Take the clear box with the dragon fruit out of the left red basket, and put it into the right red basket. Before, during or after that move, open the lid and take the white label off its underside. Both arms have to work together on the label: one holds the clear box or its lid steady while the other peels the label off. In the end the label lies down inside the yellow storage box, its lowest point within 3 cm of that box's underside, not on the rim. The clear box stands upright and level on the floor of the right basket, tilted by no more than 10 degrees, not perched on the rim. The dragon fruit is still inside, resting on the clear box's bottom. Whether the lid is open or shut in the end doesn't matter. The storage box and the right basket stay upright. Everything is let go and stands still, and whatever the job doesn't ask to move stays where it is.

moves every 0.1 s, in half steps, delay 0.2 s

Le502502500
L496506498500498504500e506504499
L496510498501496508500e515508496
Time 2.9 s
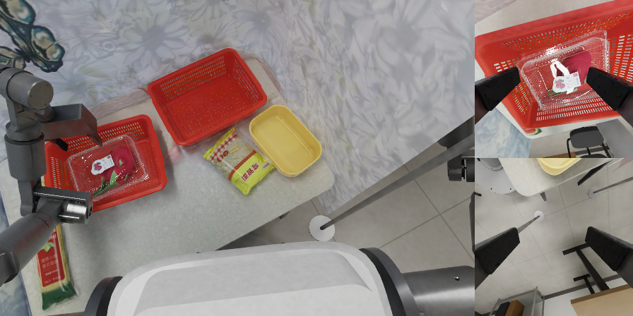C569 R598708346497600504490496599094e642684312 L389712338502600500599498513094e382690289

L498514498501496510500e525512495
L500516498501494512500e531514495
L502516496500492514500e539518494
L503514492502492516500e543520491
L503512490504490519500e547520489
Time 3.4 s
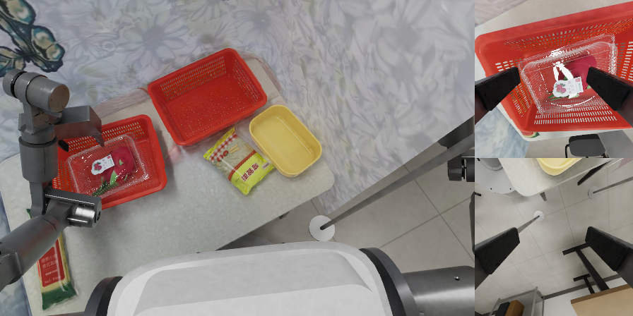C569 R598708346497600504490496599094e642684312 L389714339493600502598506518094e388693288

L505510489504488521500e554520488
L508506485504488521500e556520486
L510502481504488519500e558518484
L511500477504486519500e558516484
L513494473504486519500e558514482
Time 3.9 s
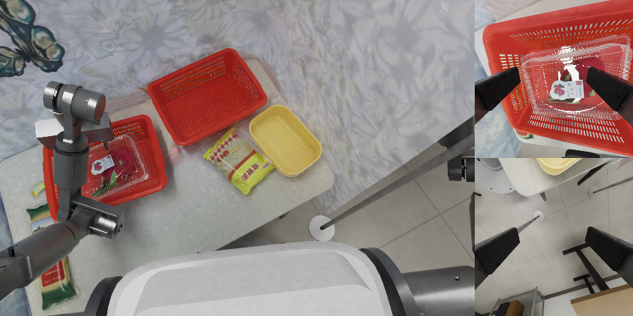C569 R598708346497600504490496599094e642684312 L391716337475597504593522529094e402698285

L513490471504486517500e558512482
L513488471504486517500e556510482
L513486469504486515500e552508482
L514486467503486512500e548506483
L513486469503488512500e542504485
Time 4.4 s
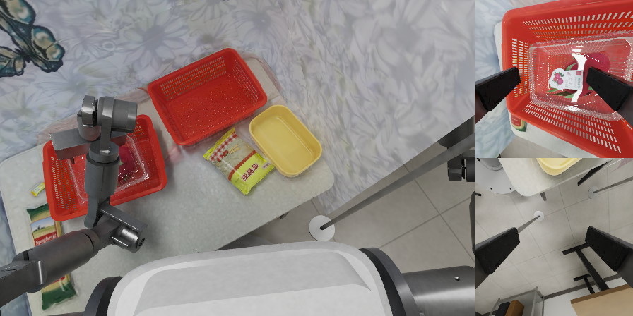C569 R598708346497600504490496599094e642684312 L395713330459591505584535543094e418701281

L511486471503490510500e534504486
L507490475501492506500e527502489
L504492482502494504500e519502492
L503496490e509502495
L499500494e502502498
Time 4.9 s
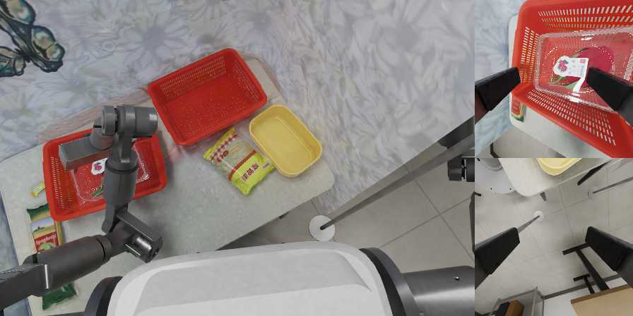C569 R598708346497600504490496599094e642684312 L399710324451587504576540552094e428702278

L496502496
L496502496
L496502498
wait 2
L510510483500498504482
L522518468500496504482
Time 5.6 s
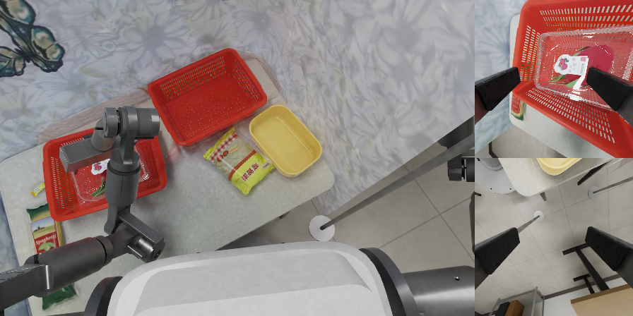C569 R598708346497600504490496599094e642684312 L399709323451587504575540552094e430703276

L524524464500496504474
L524524464502496504478
L524524464502496504473
L526524465500496504479
L524522464500498504474
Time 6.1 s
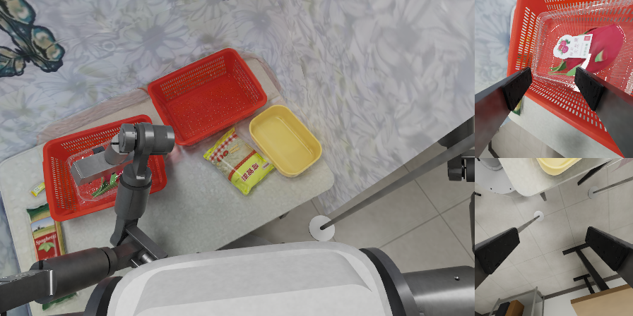C569 R598708346497600504490496599094e642684312 L404714316448585503572543555060e433706270

L524522464500498502478
L524524464500496502473
L524524466502496504478
L514514479
L503504494
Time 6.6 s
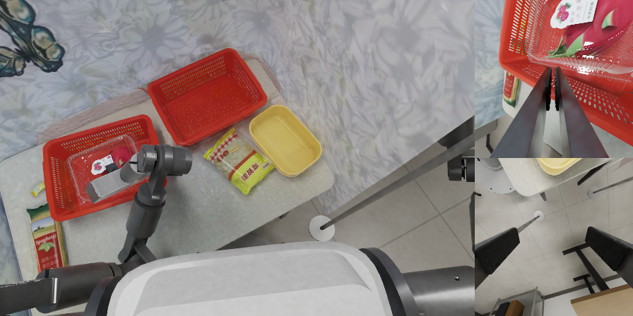C569 R598708346497600504490496599094e643684311 L411720306445583501569544558002e437710258

hold
hold
R540530498 L500518502493502489500
R583560497498498500500 L502536502488502481500
R599572495 L502540502488502479500
R599572495496500498500 L502540502489504477500
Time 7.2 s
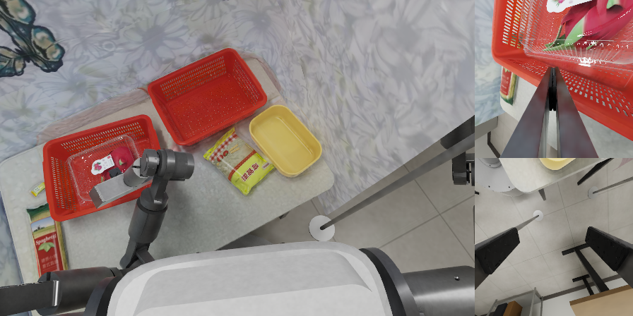C569 R603712346497600504488496599094e648685307 L412724304448585499570543556000e439711255

R594570486e577496424 L502540504489504477500
R591568480496500500500e573492420 L502542504487502476500e481500512
R587566461496506500500 L495524509505500492500e472512495
R576564452498514498500 L492506519523502509500
R568566431498520498500 L490502517525500513500
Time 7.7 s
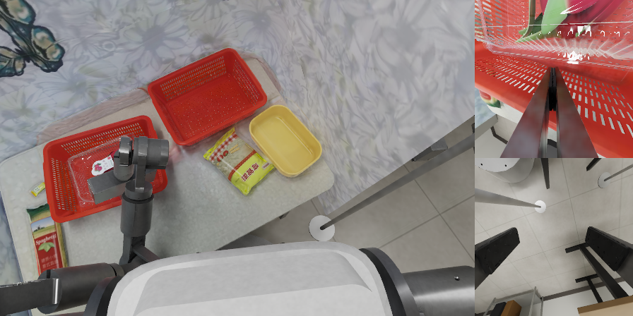C569 R628731343498600501488498599094e669685285 L414734306467594492580532551000e438711255

R563562421498522498500 L490502517525500513500
R560560414498522498500 L490498513515500508500e463514488
R558560410498524498500 L493496507e462506512
R543562406498524498500 L495494508
R528560409498524498500 L497492506
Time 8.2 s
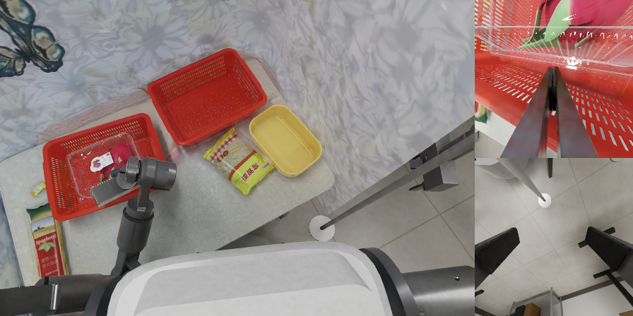C569 R646748324500600501507499600094e682683258 L411735309459591509577530557000e432715249

R504560412498532500500 L498492504
R485558416500540500500 L500492504
R459558419500544500500 L500492504e482498516
R439558419498546500500 L498492504e480500516
R428554426498546502500 L498490504
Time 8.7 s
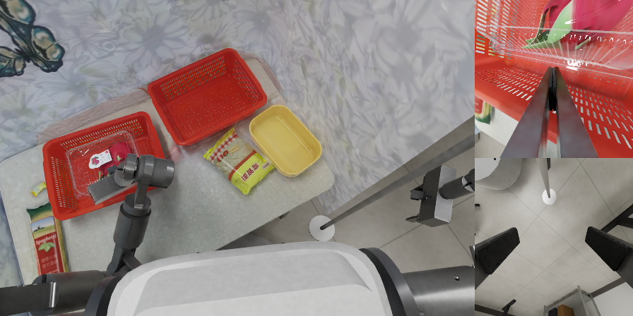C569 R647763302500600501539499592094e686679235 L410733311459591509577530557000e429715252

R423552429500546500500 L498490502
R414542440500542500500 L498490502
R407534451502536502500 L498490502
R395522464502530502500 L500496500
R390514474502524502500 L502502496
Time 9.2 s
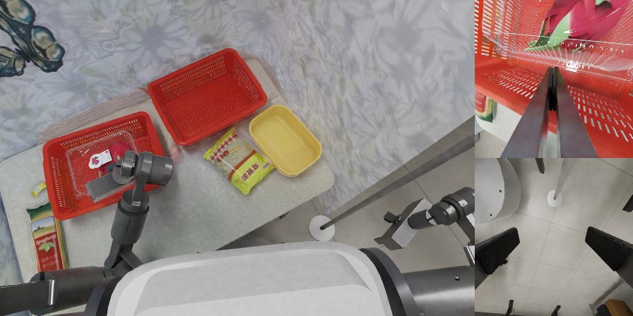C569 R627776285500600501574499567094e673691222 L410730312459591509577529557000e428714255

R381506485504522504500 L500512498
R378500490504522504500 L498520502
R382494493504520502500 L497510506
R382488495504518502500e388552496 L497498508
R389478500500484500500 L497488506e488496519
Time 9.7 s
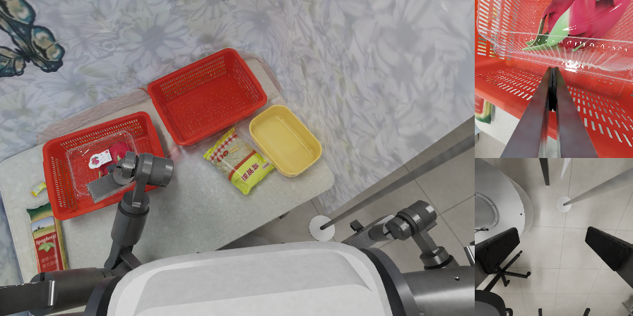C569 R597779279499600504588499548094e650707219 L410732312459591509577529557000e428715254

R389470500496450500500 L498484504e488496519
R399462507496444498500 L496484504
R402454511498444498500 L498482504
R402448513498456498500 L498482504
R402442511498470498500 L497484506
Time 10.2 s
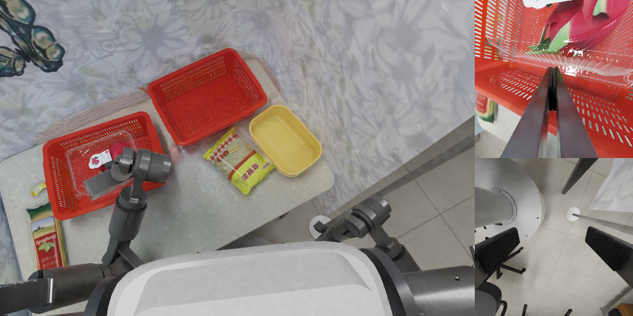C569 R569771278499600501570500571094e626719232 L409729313459591509577529557000e426714258

R402436511500496500500 L497484506
R404432511500518502500 L500484504
R406430516500524502500 L503498494
R409428522502524500500 L508512485
R412428534507520507500 L503530492
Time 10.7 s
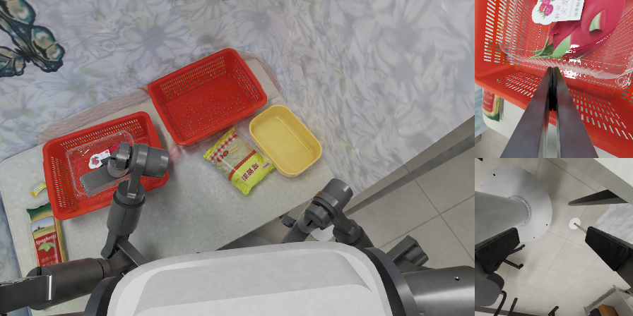C569 R544755281500600500564500577094e597721249 L409725314458590509577530557000e426712261

R414428545515520514500 L498544502
R421430556518520516500 L495528509
R426430566520518516500 L492508515
R429434575522518517500e456474551 L492490517
R433442575522518517500e466476551 L492478513
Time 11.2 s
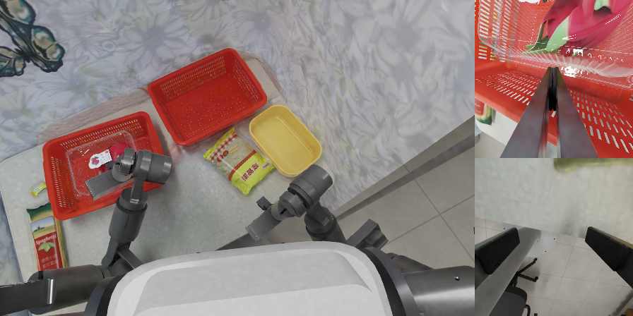C569 R522736292492599511578499563094e574716259 L409731314459591509577529557000e426714257

R437448579532508524500 L495472511
R437456581543498529500 L495472511
R444464584547496531500 L492464513501502492500
R452468587547494531500e585524512 L492456515503502488500
R465466593545498529500e589520518 L492448519500500482500
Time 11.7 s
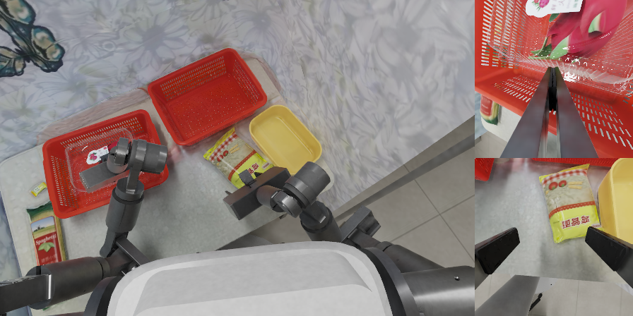C569 R504721314472586542583500556094e571713267 L407725317459591509577529557000e425711264

R475462598543504527500 L491444523493498477500
R484456603543506527500 L488436531491498473500
R490452606543508525500 L486434535489498469500
R492450608542508525500 L483434542488496464500
R494450606542508525500 L481434548488492462500
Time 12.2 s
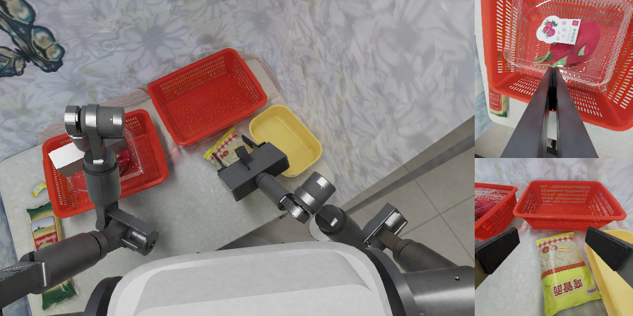C569 R495710340453551572584500554094e591718269 L403711323478598504582516556000e424699282

R499470562525504515500e517504492 L478440556494494465500
R500494514506500503500e500504486 L475446562500492468500
L486466537500496484500
L495490508
hold
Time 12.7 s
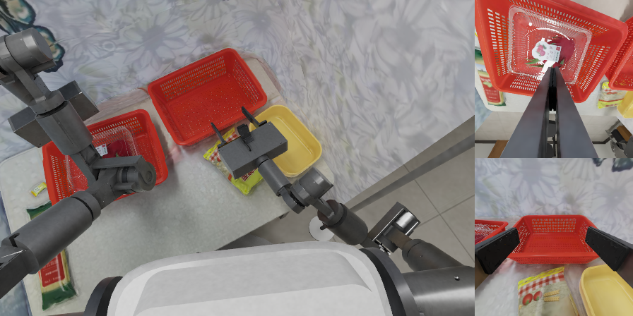C569 R495702357451527583586500550094e599719269 L399697335508600496581496559000e426676302

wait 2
L506518485507500523500
L509534471513502548500
L514544461514502554500
L512542461514502554500
L517542460512502554500
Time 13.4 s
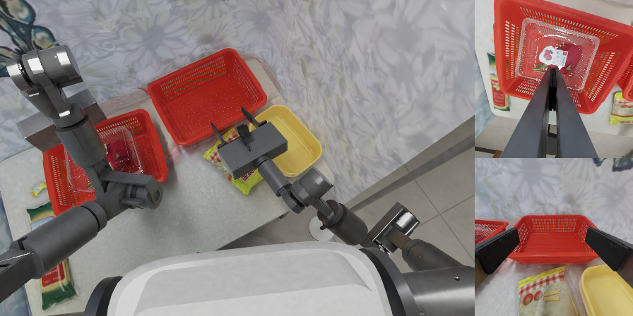C569 R494702357451527583586500551094e598719269 L398700333486599503580510559000e430685294

L519542458512502554500
L529542457514504540500
L541544454513504528500
L556546450511504509500e502544414
L571548444510506497500e508536414
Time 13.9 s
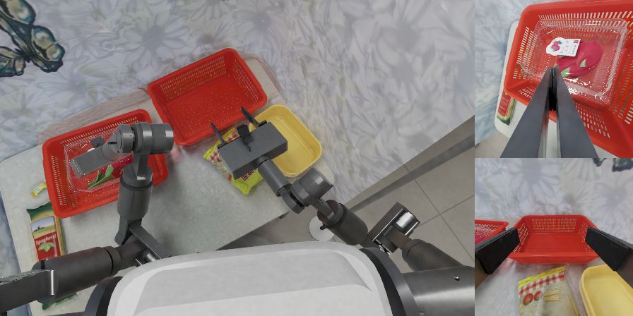C569 R494702357451527583586500551094e598719269 L406710323446583516572534561000e436706268

L551546459508506497500
L527546475506504497500
L497546494
L473546507e456518483
L467544510e445516492
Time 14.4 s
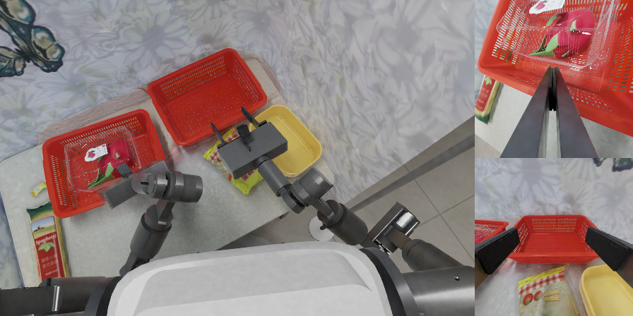C569 R494702357451527583586500551094e598719269 L417722313447581526574529561000e437715248

L465544510
L481526506
L496508502e488502503
Le493500507
hold
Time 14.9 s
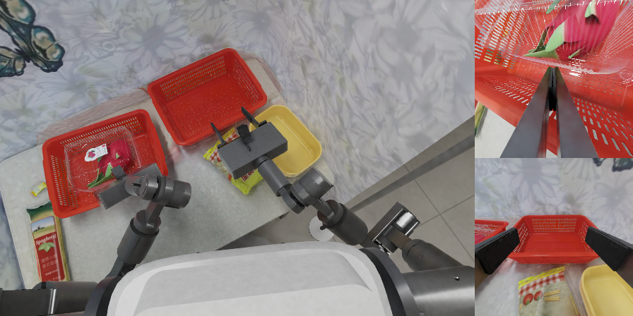C569 R494702357451527583586500551094e598719269 L410731315447581526574529561000e427718244

hold
hold
L491498505
L483498508500504500500
L485492510
L489486511e473496529
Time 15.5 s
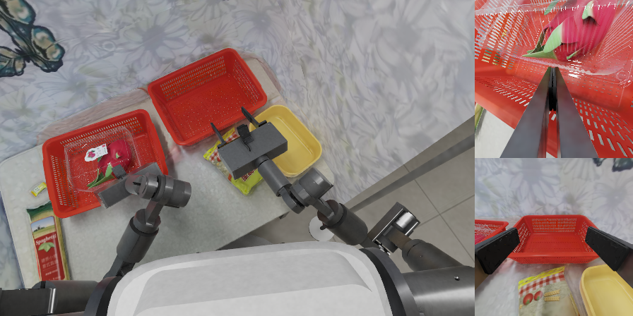C569 R494702357451527583586500551094e598719269 L410731316447581526574529561000e426718245

L493480511e476494536
L491476511
L490470513498502500500
L490466517
L492460521496502502500
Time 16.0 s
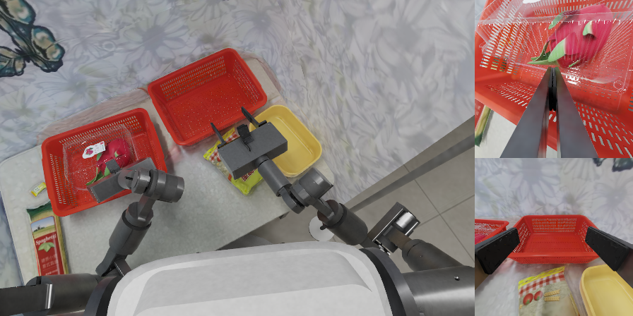C569 R494702357451527583586500551094e598719269 L407727319447581527575529559000e422717252

L493456523492504501500
L493450529488506501500
L492446533486506502500
L496468520494504501500
L499492506
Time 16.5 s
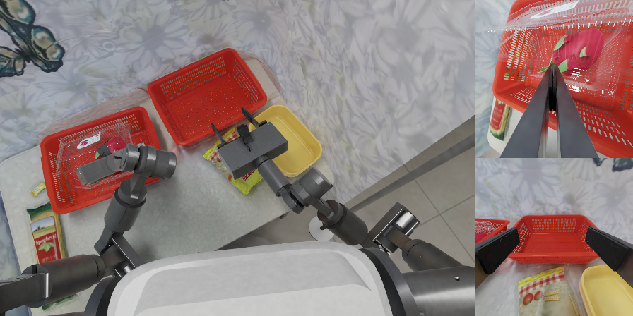C569 R494702357451527583586500551094e598719269 L403715325447582522577535554000e421711266

hold
hold
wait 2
L498502504515500508500
L495506508530500515500
L491512507534500520500
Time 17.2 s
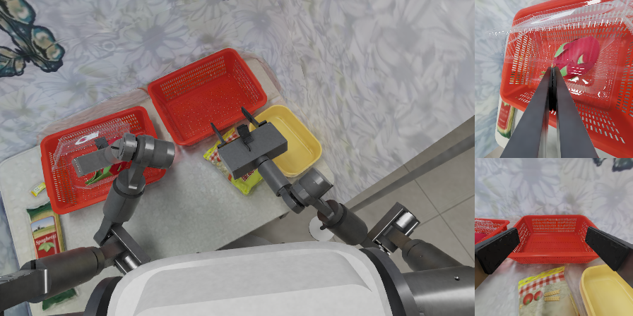C569 R494702357451527583586500551094e598719269 L404713327447581523577536553000e420709269

L491512511536502520500
L486516519534506518500
L481520524530510515500e457530419
L486500519515506508500e489514456
L493480509
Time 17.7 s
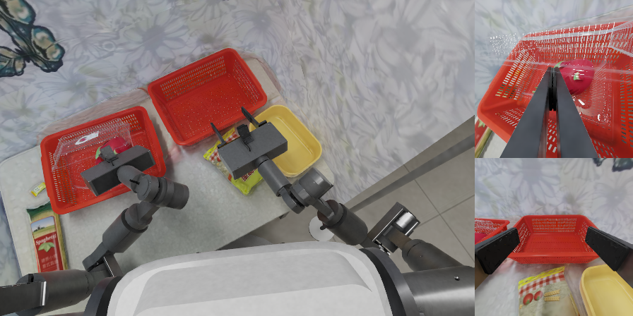C569 R494702357451527583586500551094e598719269 L402715331437560548574528561000e412717254

L496466514
L496462520
L493460525
L491456529e513484542
L488456535e511480547
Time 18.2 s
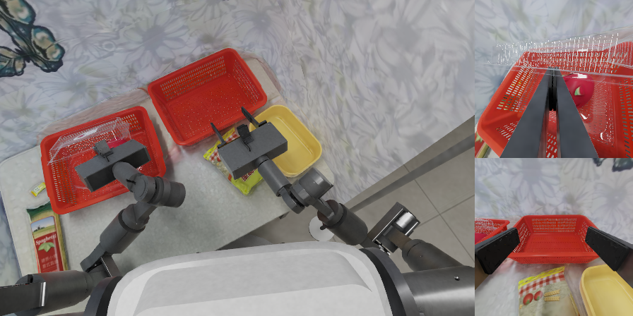C569 R494702357451527583586500551094e598719269 L399709336435556552574528562000e411717255

L488456539
L485460543498496500500
L483462546494494497500
L491478527
L499492508e488492517
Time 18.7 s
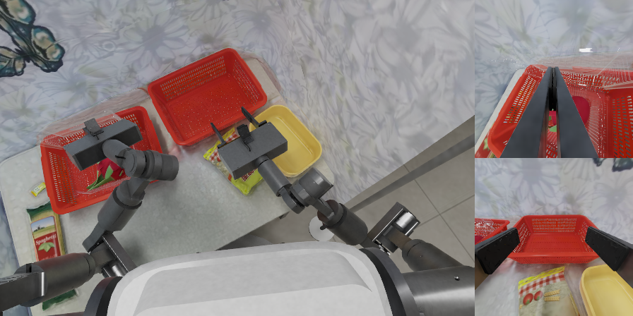C569 R494702357451527583586500551094e598719269 L395698345435557550573529563000e413711267

Le485498504
hold
hold
hold
L517496458474500497500
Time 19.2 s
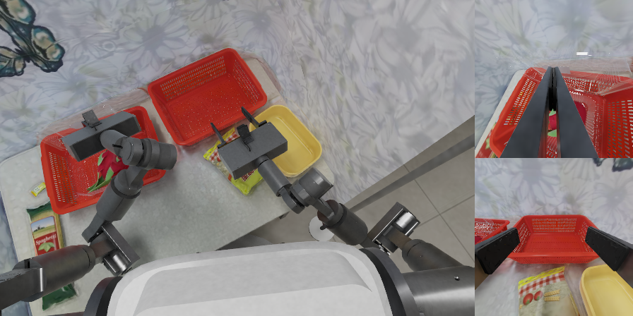C569 R494702357451527583586500551094e598719269 L395696348435559549573528562000e414707274

L532492415449500492500
L515508419448498480514
L493524433453494471507
L468542448456492461504
L446558458459492455505
L442562463461492453510e486484515
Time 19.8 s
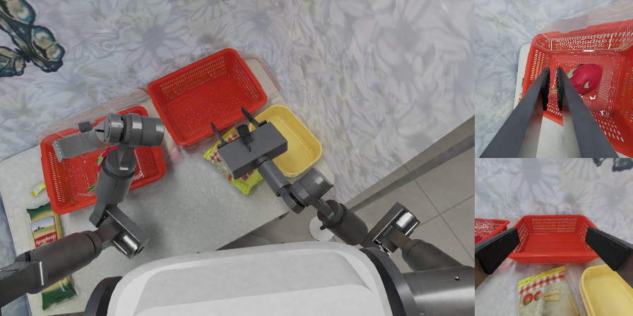C569 R494702357451527583586500551094e598719269 L396700330447583517577540549009e419700283

L440562463461490451508e480480520
L440560475495500451515
L443558492530510451513
L437562491538510450517
L437558491538512452513
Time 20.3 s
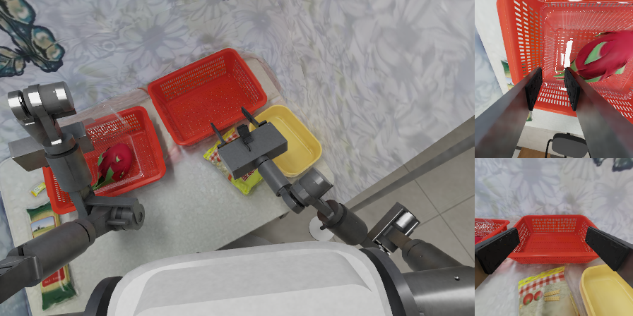C569 R494702357451527583586500551094e598719269 L381717321489599497589511543032e413698284

L464532494521506472500
L490506501505500494500e500496504
Le509494509
hold
hold
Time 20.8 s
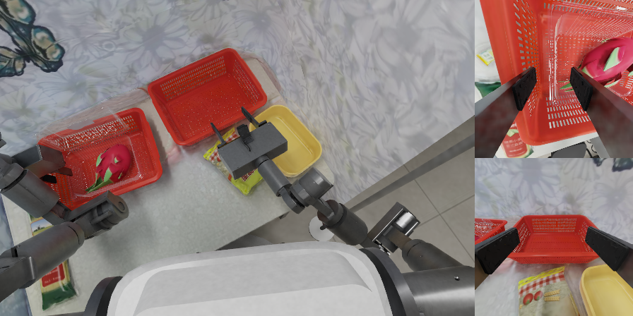C569 R494702357451527583586500551094e598719269 L370726319515598516591480537047e405702278

hold
L504530500500500500486
L510562501500498500486
L512558499498498500492
L510546499500500500495
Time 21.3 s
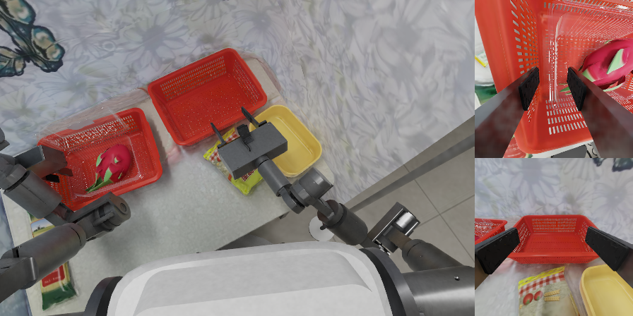C569 R494702357451527583586500551094e598719269 L370730320515598517591480537036e406703277

L508540501500500500494
L508538501500500500495
L504522500500500500485
L502506500500500500486
L502498500500500498494
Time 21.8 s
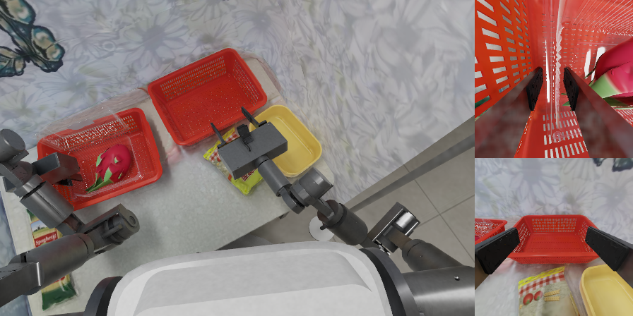C569 R494702357451527583586500551094e598719269 L372741321514598517591480537024e411707270

L504502500
hold
hold
hold
L500500500498500500486
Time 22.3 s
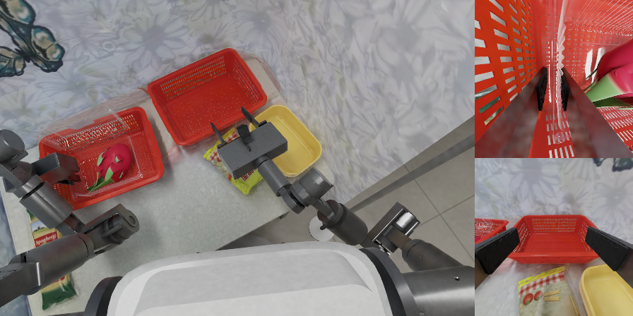C569 R494702357451527583586500551094e598719269 L372741321515597517590480537015e411707270

L500500500498500500486
L500500498500500500490
L500500498500500500490
L500500500500500500490
hold
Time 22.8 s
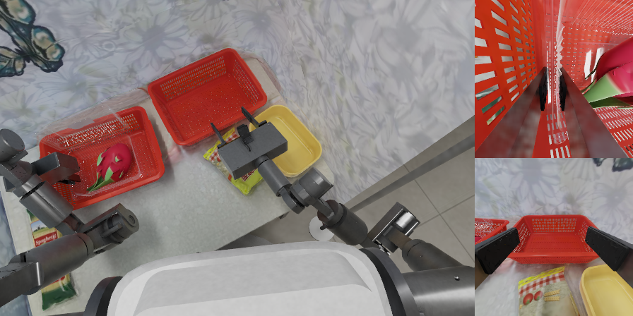C569 R494702357451527583586500551094e598719269 L372741321515597517591479537012e411707270

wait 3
L504470498
L506440497
L506418503
L507406507
L507400511
L507398513498500500490
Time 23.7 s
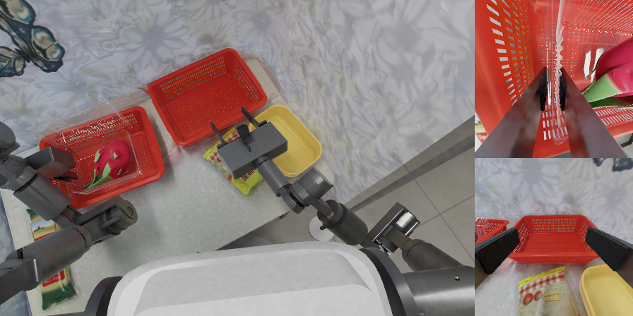C569 R494702357451527583586500551094e598719269 L375729320516597516590479537012e410702277

L526416521
L545436531e542448555
L575464547502498498490e581460535
L600486559502494498490
L606496560
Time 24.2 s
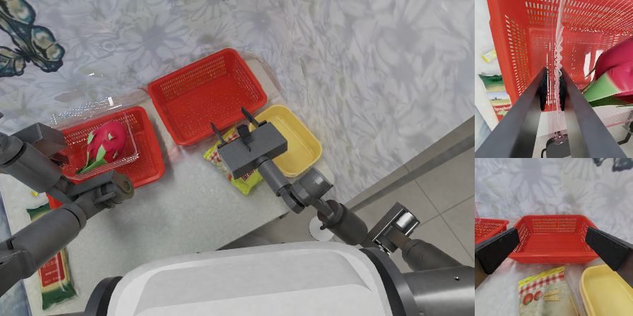C569 R494702357451527583586500551094e598719269 L382707326516598515590480539012e412690292

L606494560502498498490
L606496560502496498490
L604498560
L600502559502500500490
L596504559500498500490
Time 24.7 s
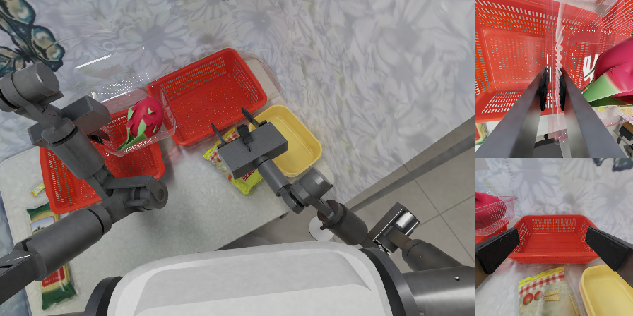C569 R494702357451527583586500551094e598719269 L409706342516597517587478543012e433685293

L596506559500498500490
L594508559
L592508559502500498490e491494511
L590506558502498498490e490488517
L592506561
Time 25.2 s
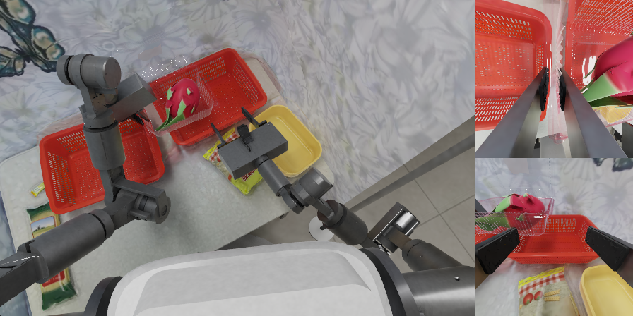C569 R494702357451527583586500551094e598719269 L436707359516597518586478545012e433686293

L590506558502498500490
L553502532e492482517
L513498508e489494509
hold
hold
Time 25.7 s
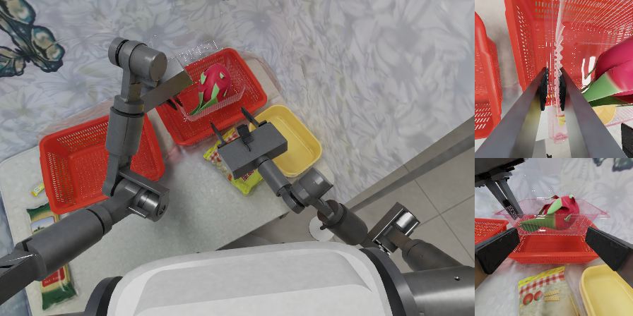C569 R494702357451527583586500551094e598719269 L456709371516597519585476546012e433682297

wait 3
L500544502
L500586504
L500604500e457548471
L500604500e448544476
L496590500
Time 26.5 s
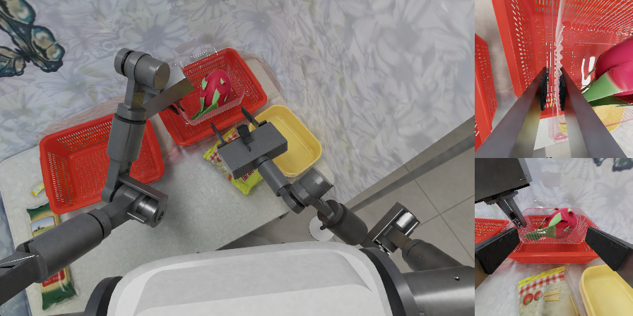C569 R494702357451527583586500551094e598719269 L456720372517597520585476546012e431686294

L498578500
L500556500e463516492
L500538498e454508501
L496520500500500500514
L498506500498500500507
